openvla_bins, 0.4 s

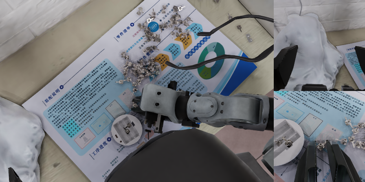R 1 29 711, -80 -3 60, 19 -96 21, 13. L -233 148 526, -40 -78 48, 91 -41 8, 82. Camera 717, 0 -19 -98

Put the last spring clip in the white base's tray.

126 128 127 131 127 128 0 128 128 128 128 128 128 255
